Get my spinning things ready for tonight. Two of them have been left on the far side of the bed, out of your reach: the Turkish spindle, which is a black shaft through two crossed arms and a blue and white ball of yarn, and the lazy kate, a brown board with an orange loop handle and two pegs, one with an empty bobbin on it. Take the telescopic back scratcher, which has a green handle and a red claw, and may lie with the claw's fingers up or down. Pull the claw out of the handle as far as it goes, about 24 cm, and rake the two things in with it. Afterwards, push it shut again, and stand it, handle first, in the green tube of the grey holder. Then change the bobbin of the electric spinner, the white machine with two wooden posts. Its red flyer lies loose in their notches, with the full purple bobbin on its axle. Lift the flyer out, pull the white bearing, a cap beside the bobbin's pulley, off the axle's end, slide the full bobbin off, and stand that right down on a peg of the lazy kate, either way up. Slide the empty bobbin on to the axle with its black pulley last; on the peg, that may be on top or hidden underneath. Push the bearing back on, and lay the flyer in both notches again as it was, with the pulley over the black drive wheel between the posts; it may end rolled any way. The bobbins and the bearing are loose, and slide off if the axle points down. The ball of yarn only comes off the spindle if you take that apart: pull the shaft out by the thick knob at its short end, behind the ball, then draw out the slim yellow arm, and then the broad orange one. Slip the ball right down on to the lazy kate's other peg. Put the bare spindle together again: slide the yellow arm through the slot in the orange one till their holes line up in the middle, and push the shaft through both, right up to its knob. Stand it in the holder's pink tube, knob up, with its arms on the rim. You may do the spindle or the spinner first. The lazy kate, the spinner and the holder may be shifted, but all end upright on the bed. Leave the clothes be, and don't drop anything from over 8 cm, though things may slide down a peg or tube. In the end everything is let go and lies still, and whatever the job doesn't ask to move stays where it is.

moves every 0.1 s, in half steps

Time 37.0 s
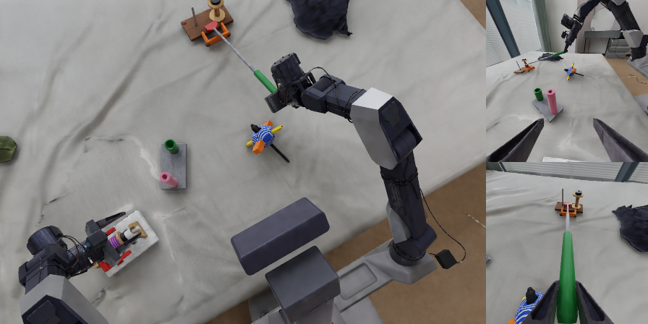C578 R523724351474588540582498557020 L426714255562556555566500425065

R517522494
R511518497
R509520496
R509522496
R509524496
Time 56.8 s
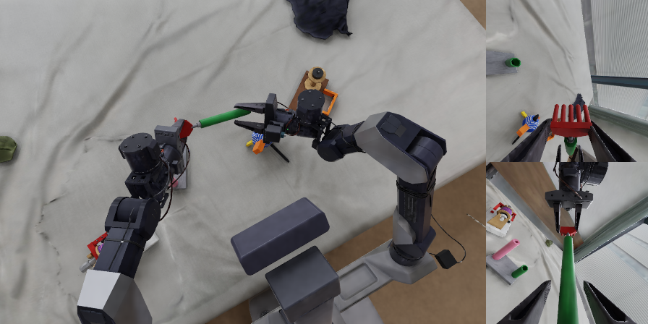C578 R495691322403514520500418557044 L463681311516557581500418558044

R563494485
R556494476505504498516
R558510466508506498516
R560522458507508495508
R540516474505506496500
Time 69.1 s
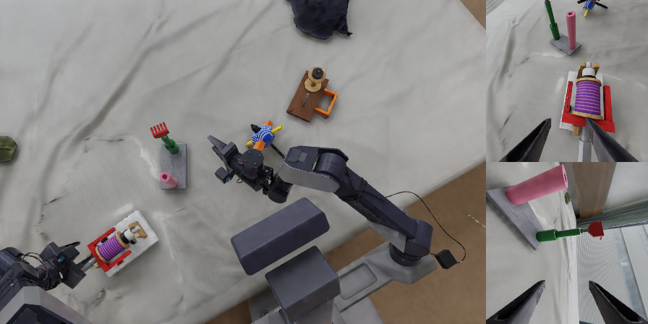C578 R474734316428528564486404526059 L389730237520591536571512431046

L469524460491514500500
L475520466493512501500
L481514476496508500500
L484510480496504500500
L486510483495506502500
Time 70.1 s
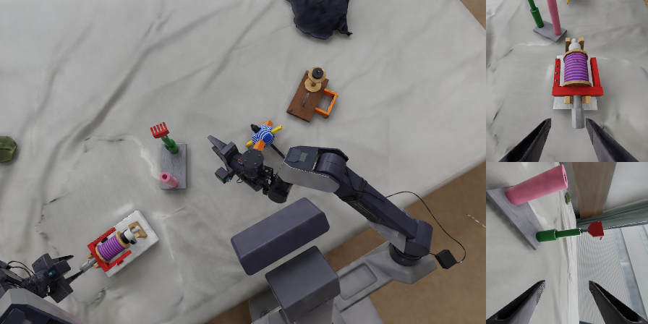C578 R474734316428528564486404526059 L383735227523593527561508421046

L491504491
L496502495
hold
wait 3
L504518497498500499500
L510532499
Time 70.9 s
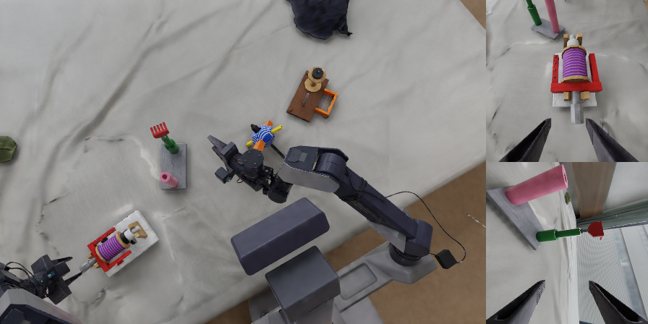C578 R474734316428528564486404526059 L382736226523594526560508420046

L514538499
L513526501
L508520502499498497500
L508518502
L509520500
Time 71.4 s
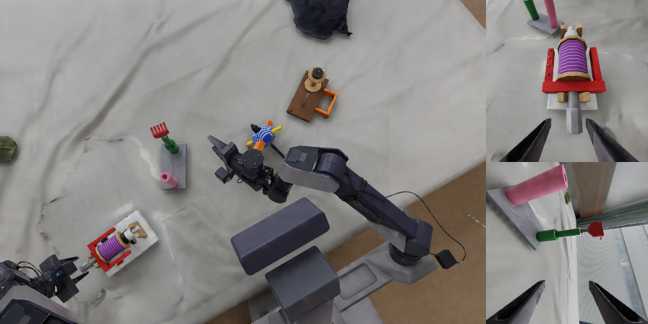C578 R474734316428528564486404526059 L384742226524594526561507421046

L509518500
L508518502
L508518502
L509516500
L506510501499500497460
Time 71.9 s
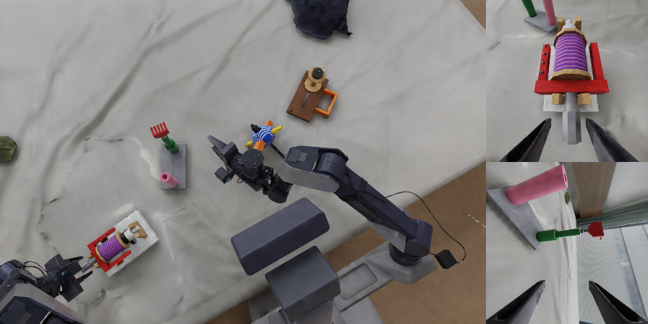C578 R474734316428528564486404526059 L385745226524594526561506421038

L504504500499500497460
L503504502498500499468
L503502502498500499480
L503502502498500499480
L503502502500500500480
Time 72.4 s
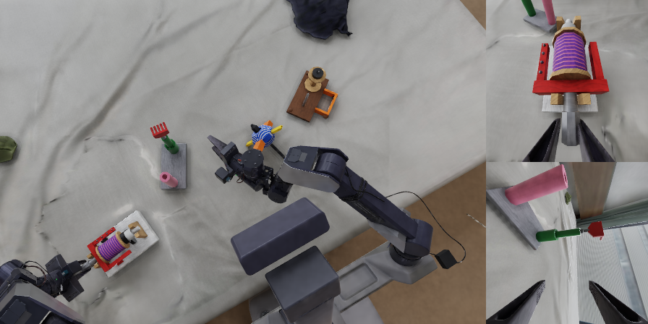C578 R474734316428528564486404526059 L385746226524594525561506421021

L503502502
hold
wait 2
R502492488491492500495 L503478499
R502484476482484499495 L502456497
R504470468476480498500 L499438497
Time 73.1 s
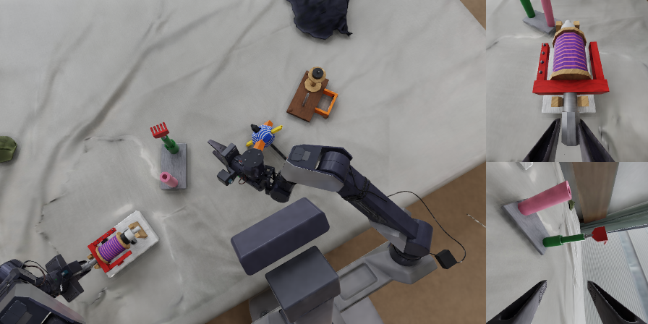C578 R474735312424535556482407533055 L386743225525594524561504421021

R504458468473478499500 L498428499
R504458468475478500500 L512434520507500499490
R504462472478480499500 L524440543514500496490
R504472480482486499500 L525454541514502496490
R504476484485488498500 L533472543514504496490
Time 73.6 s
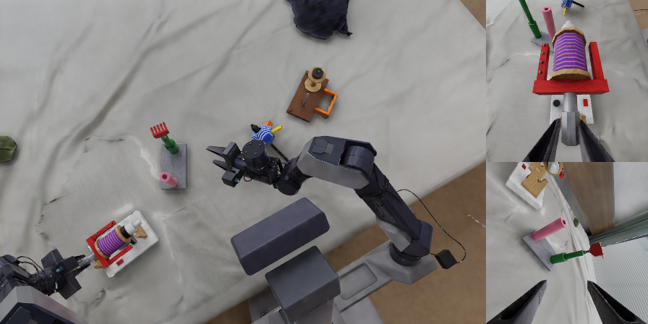C578 R475728304417545534473416547055 L391731231529591529560506421021

R504480480483486498500 L544484549514502492490
R504478480482484499500 L555488558516504488490
R503478490490490501500 L536490538511504492490
R504480493488492500500 L535494535513504493490
R504482484483488498500 L542498544514502492490
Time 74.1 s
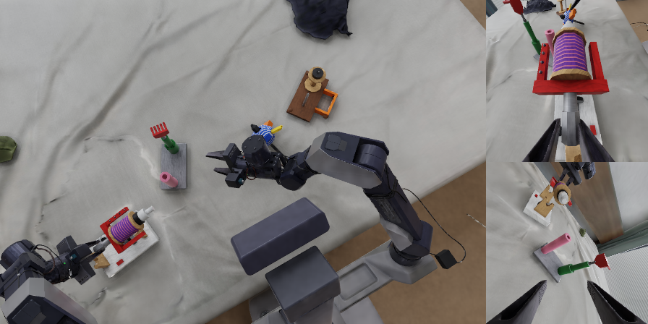C578 R476725298415551516465424555055 L402731242536586536559508420021

R504478484482486499500 L557500554516504488490
R503478495490492501500 L540496538513504493490
R504482493489492499500 L543494530511504492490
R505484482483488498500 L552492534513502489490
R505480482482486499500 L566492541515506485490
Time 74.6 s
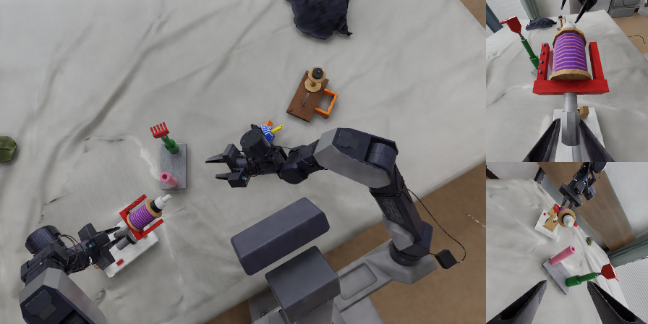C578 R476722293415553499457432560055 L415733251545579542558509419021

R504482493488492500500 L545490527510504490490
R504484493489492499500 L545492522510504490490
R504484484485488498500 L554494526512504486490
R503480481482486499500 L572496531512508482490
R502484492487492499500 L548494520509506489490
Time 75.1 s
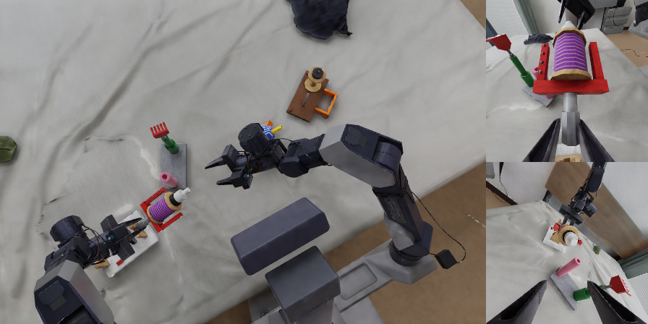C578 R477718288417553483450441563055 L429733256555571544556508417021

R502484492488492498500 L547500519510504490490
R504484484485488498500 L552506522512504486490
R504482484485488498500 L559508521510508485490
R505486491488492498500 L546508516507504488490
R503486490488490498500 L533508511508502490490
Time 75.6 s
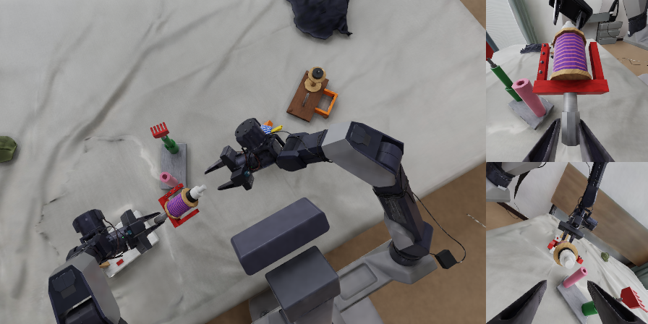C578 R478715283420552469442450564055 L440737260563563546554507416021

R504486489487490499500 L527508508507504492490
R503490490488492500500 L521508507504504493490
R502494492490494497500 L518506508506502494490
R501496494492494498500 L514504508506500494490
R500496496494496499500 L511500504505500496490
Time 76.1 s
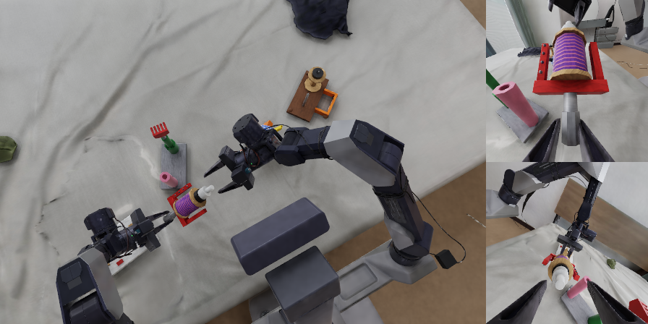C578 R478711281423549459438455564055 L446740262566559546553506415021

R504500493492494498500 L503496504
R503498490492492498500 L498492503
R503496490490492497500 L497492505
R502498492492494498500 L498492503
L498492503
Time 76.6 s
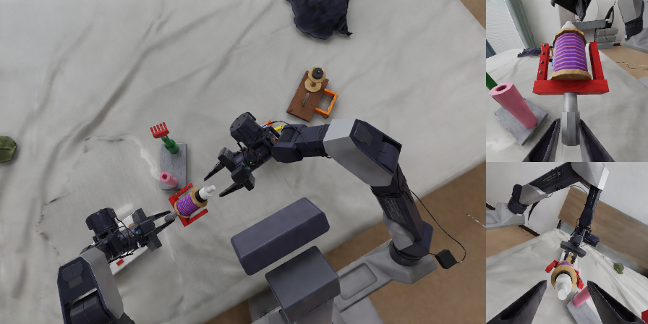C578 R478710278426547452434460563055 L446740262567559546553506415021

R502506501 L496494503
R501504503 L496494503
R501504503 L497496501
hold
hold
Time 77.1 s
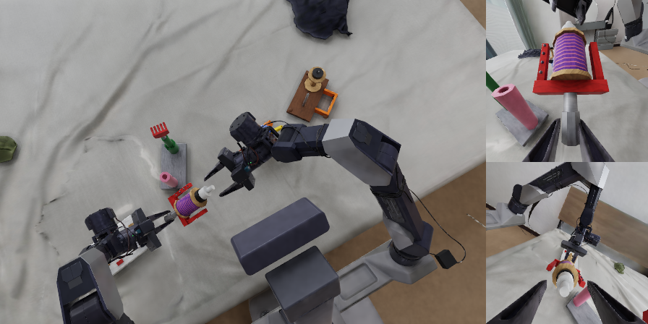C578 R479710278426547452434460563055 L446739262567558546553507415021

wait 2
R490514494
R481524489
R480530487497500501500
R484522487
R488516489
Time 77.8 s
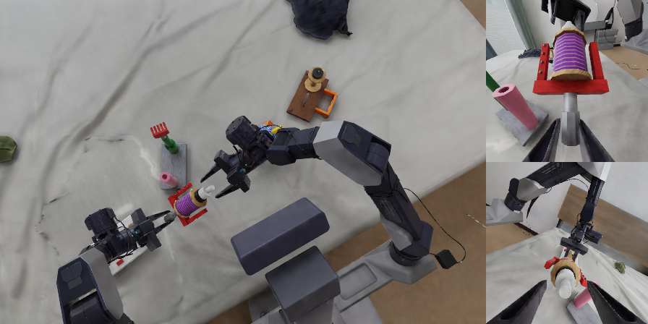C578 R475715278425546452434460564055 L446739262567558546553507415021

R488512489
R488512489
R487512491
R489510491
R489510491
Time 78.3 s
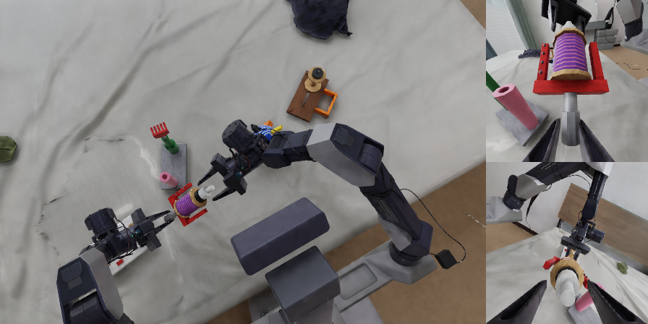C578 R473718276426546451434460564055 L446739262567558546553507415021

R490508492
R494504494499500502460
R496502495499500502460
R497500496500500500460
R500500496500500500471
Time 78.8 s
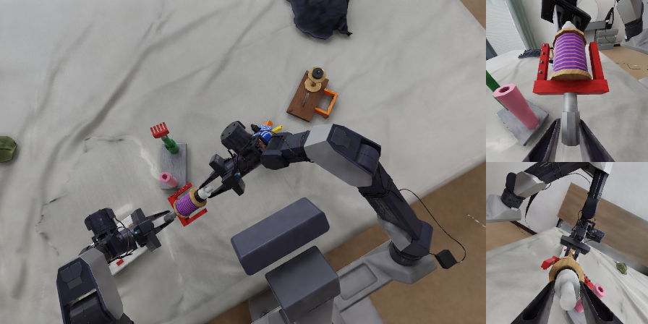C578 R472719276425545452434459564030 L446739262567558547553507415021

R500500496500500500471
R500498496498500499471
R500498496
R499498497
R499498497
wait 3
R517484510
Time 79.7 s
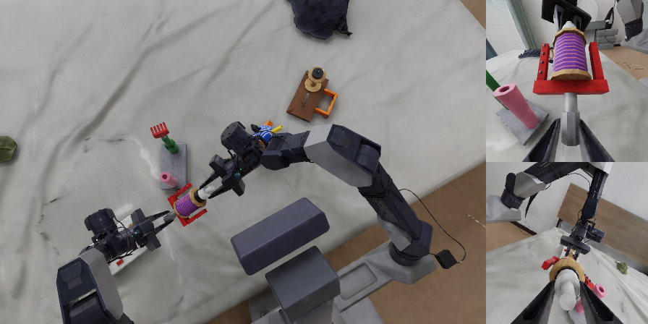C578 R472719276425545451434460564030 L446739262567558546553507415021

R537470520
R551462528
R554458534 L495502502
R553482525509502489490 L495502502
R552506517516502479490
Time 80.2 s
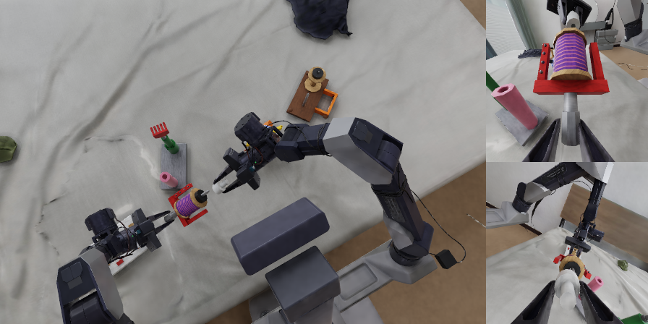C578 R483714279429551452431463562030 L446739262567558546553507415021

R550522505518502471490
R549532498519502469490
R548536492519500469490
R547542489517500469490
R546548491517500469490
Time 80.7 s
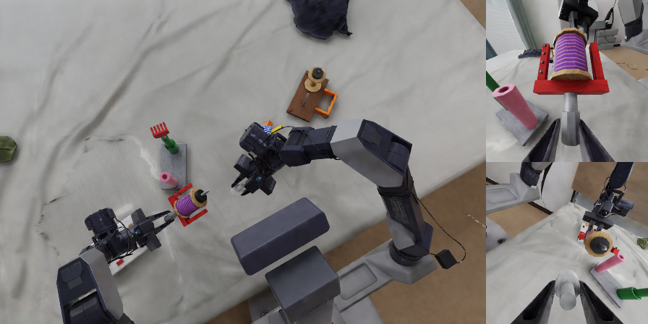C578 R496724278447576464423474558030 L446739262567558546553507415021

R546556491517502469490
R529538493511500481490
R524540493510500483490
R532556495515502476490
R532556492510500478490
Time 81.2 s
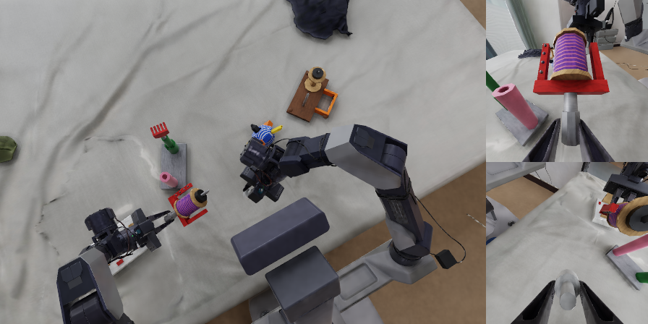C578 R504735277463589475419482556030 L446739262567558546553507415021

R531560490508500477490
R532566495514502476490
R533568491511500476490
R534570489510500478490
R532570492511500476490
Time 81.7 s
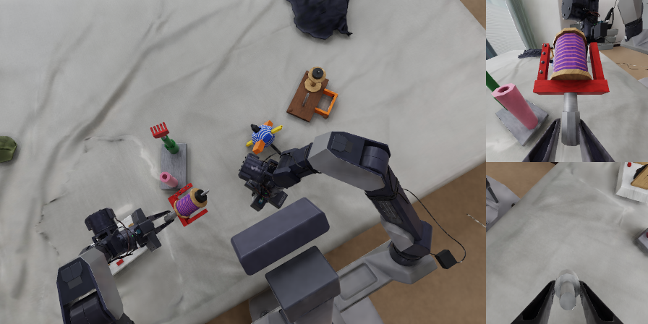C578 R511750275480597485417492556030 L446739262567558546553507415021

R533566491510500478490
R519542495505500487490
R514534496502500492490
R509534500504500493490
R509536500504502493490
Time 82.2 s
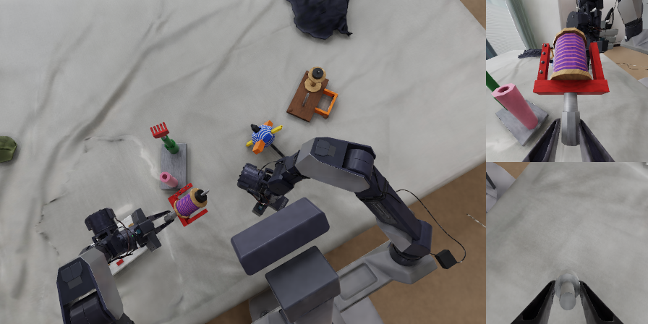C578 R514759274489599489417497555030 L446739262567558546553507415021

R510532499501502494490
R508526502
R506522506
R504520505
R506522506
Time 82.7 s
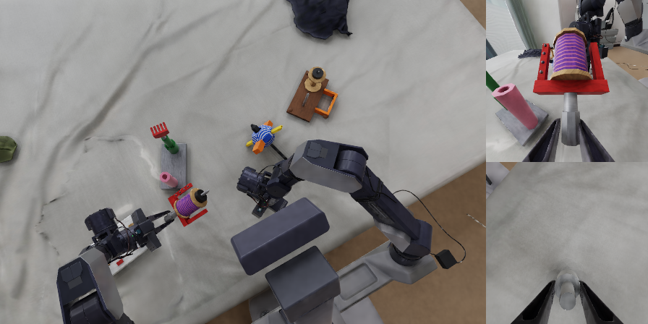C578 R515764273491599490417498555030 L446739262567558546553507415021

R506522506
R506522506
R506516506502500497490
R506510506501500498523
R503506506501500498523
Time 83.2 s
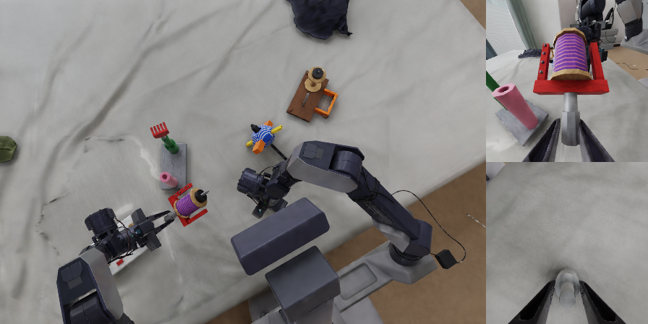C578 R515767273492599490416498555041 L446739262567558546553507415021

R503502506501500498518
R503504506
R503504506
R502504505
R501502503
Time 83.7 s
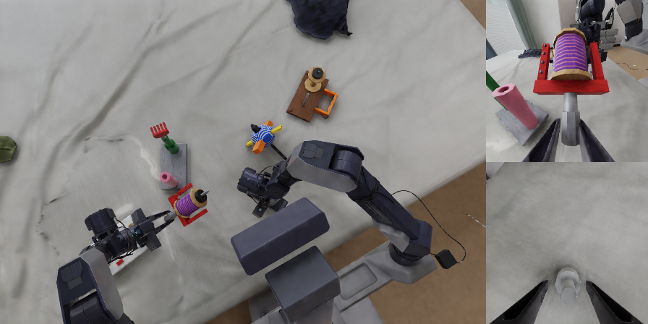C578 R516767273492599490416499555051 L446739262567558546553507415021

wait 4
R501470507499500502500
R502440513498500503500
R498432517499500506500
R494430531499500513529 L522496505494502494490
R499432538496498516529 L543494510489506491490
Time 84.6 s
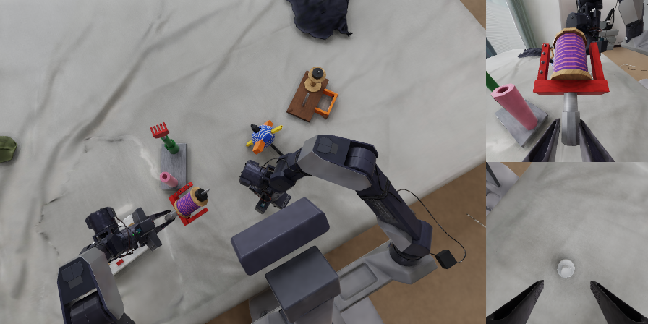C578 R516756277489599488415497553070 L448739262568558545553504415021

R505428549496498516516 L559492512486508488490
R502446538496500511500 L546496507489506491490
R501448539498500515500 L551496507489506491490
R501444544498496520500 L562494512483506489490
R505438553500496521500 L576490515483508486490
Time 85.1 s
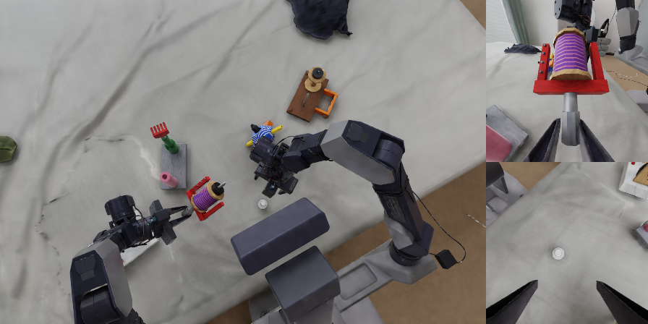C578 R518744286478596484414489549079 L461737265575557535549489413021

R504448543501498514500 L558492511488508489490
R498446533502498517500 L557494509487508491490
R493440528503494524500 L567494512482506488490
R493432533503492527500 L581490515481510485490
R498450524504498518500 L552494508489508491490
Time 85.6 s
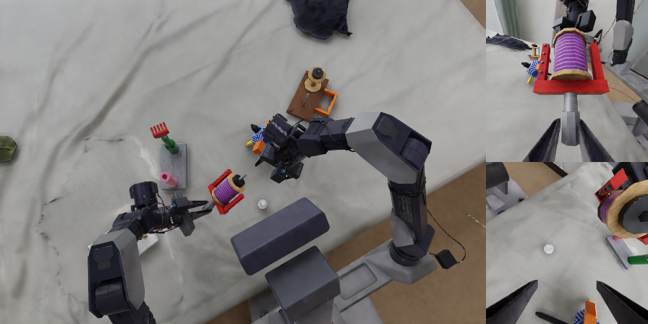C578 R517731294463591483414474544079 L476735269582553523542473413021

R492448514504496521500 L544496508490506492490
R484436507505490528500 L544496506487504491490
R487444507505492523500 L544496506490506492490
R486448504506494522500 L527498501496504495490
R486454497504494521500 L509498500
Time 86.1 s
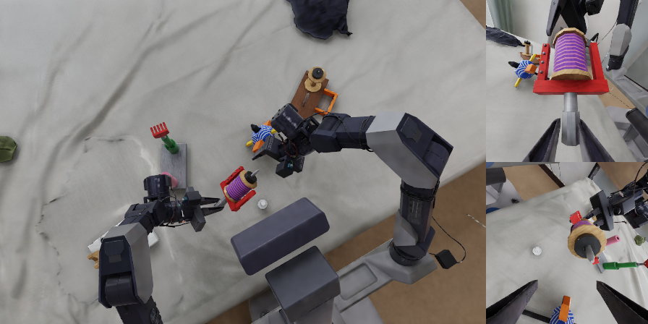C578 R514720296448584484418457538079 L483735270585551517539465415021

R488460493504494518500
R488462493504494518500
R492474493502496513500
R493478492501496510500
R491480491502496508500
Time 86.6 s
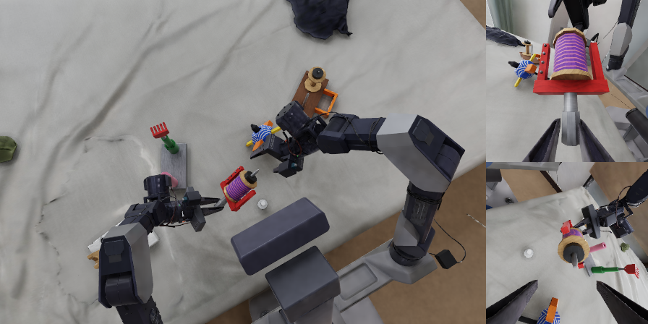C578 R512714295440579484422448534079 L483735270585550517539465415021

R491480491502496508500
R491480491501496510500
R492480489500494509500
R494482490501496507500
R495486493502498505500
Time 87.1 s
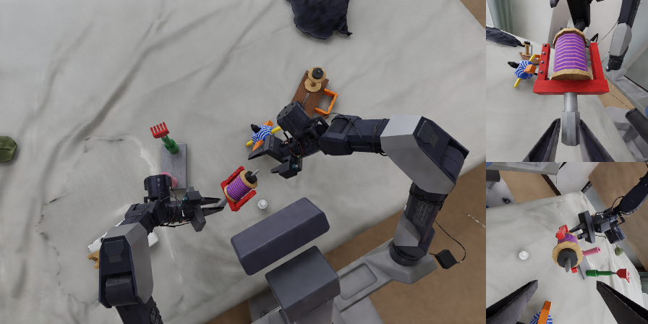C578 R510711294437576483424443531079 L483735270585550517538465415021

R498490495
R498494495
R500494496
R498494495
R499494497
R499496497
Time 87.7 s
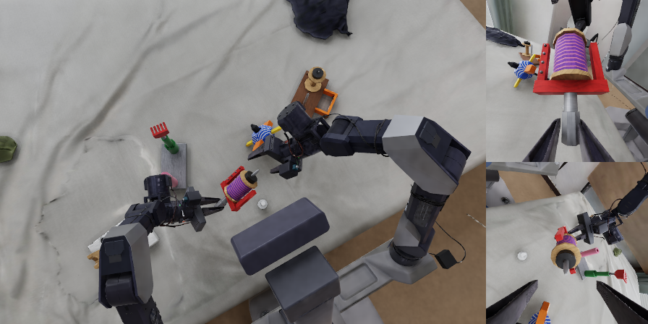C578 R510710294436575484424442531079 L483735270585550517538465415021

hold
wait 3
R488512484
R477522471
R482520474499500502500
R485524478
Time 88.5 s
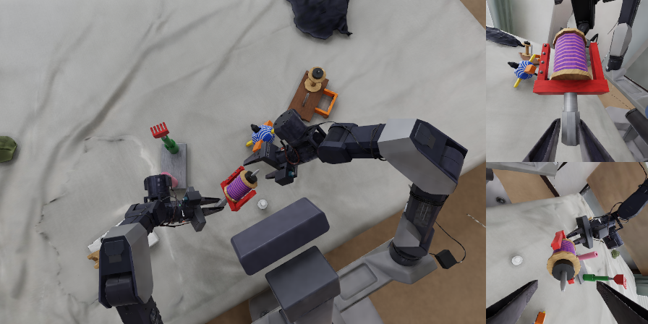C578 R506712290434573484426440530079 L483735270585550517538465415021

R483524481
R481524480
R488520484
R491516488
R490514490
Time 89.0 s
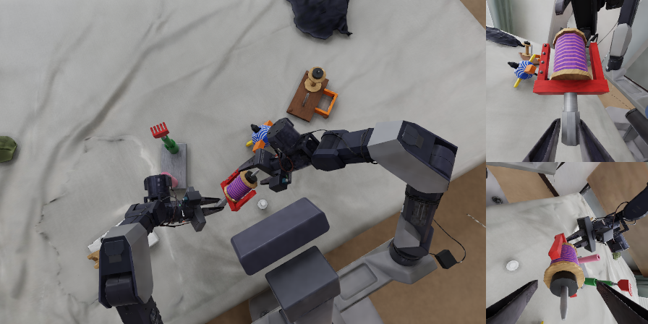C578 R503715286434573484426440530079 L483735270585550517538465415021

R489516491
R490516492
R491516491
R493514492
R496512495499502497460
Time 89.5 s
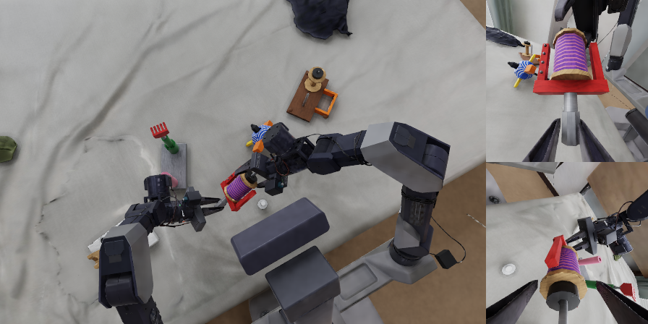C578 R501717284434573484426440531072 L483735270585550517538465415021

R498508499499502497460
R500506500499500497460
R498504499500500500460
R498504499500500500460
R497504501500500500460
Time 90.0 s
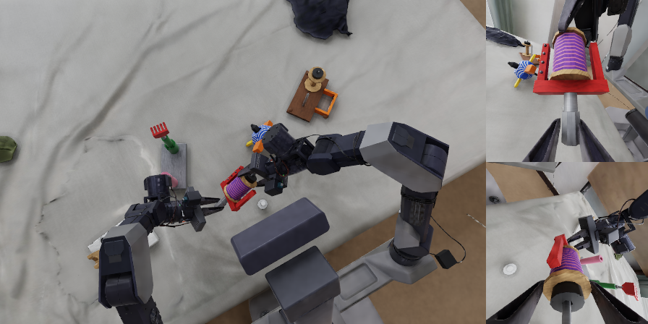C578 R501717284434574484426441531059 L483735270585550517538465415021

hold
R500504500
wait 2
R519486515 L497502496
R538470530 L496504495
R552458542 L491506495
R559448555503506499490 L485512494
R546462546505506498490 L484514496
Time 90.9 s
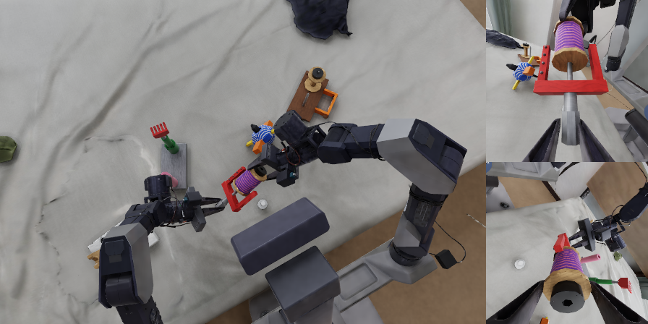C578 R509712289435573480425441531059 L484734270586549518537466414021

R544462545505506498490 L485512494
R547456547 L486512492
R540460543504504500490 L486514492
R536460543506506501490 L483514493
R534460537505504503490 L486514492
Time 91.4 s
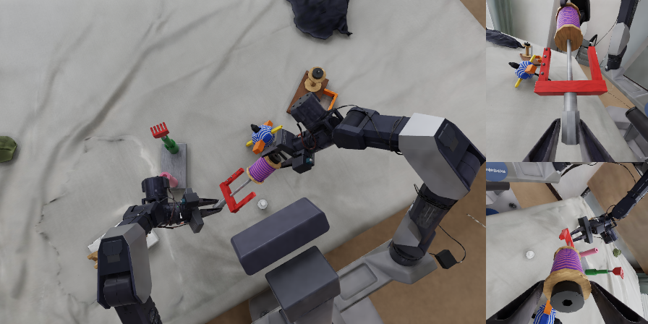C578 R518705296436575481424443531059 L482735269585549518538466414021

R538466555513504493490 L492510493
R538474571519504483490 L494508494
R535482577521504479490 L495508497
R534488574519504478490 L494508499
R529494559515504481490 L494508499
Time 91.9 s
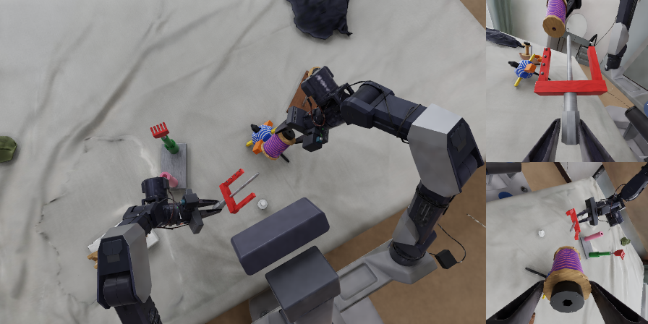C578 R526701312448585494416451524059 L482736269585549518538466414021

R529494559515502481490 L495508497
R535496565519502478490 L495506497
R531496560517504482490 L496504500
R529500559515502481490
R533506564516502479490
